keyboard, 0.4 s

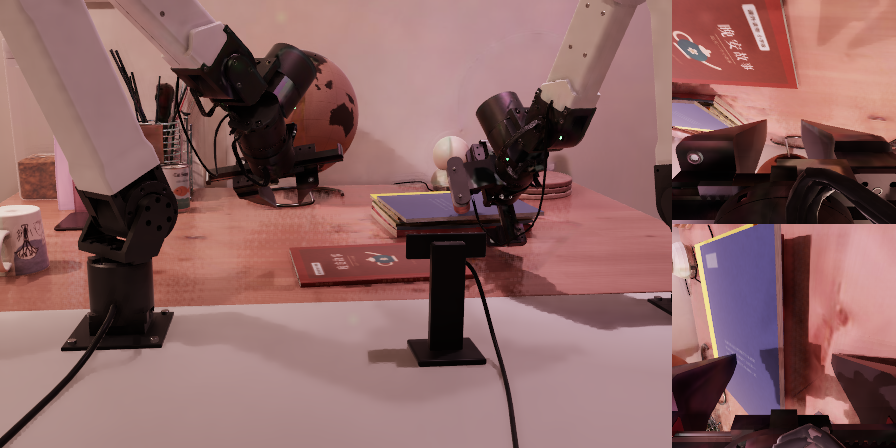R 226 253 1099, -14 64 76, 12 77 -63, 87. L -65 197 948, 14 69 71, -99 16 3, 30. Camera 296, 0 24 97, 100 0 0

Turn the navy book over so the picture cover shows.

R> a3 f3 w1 q1 L> x1
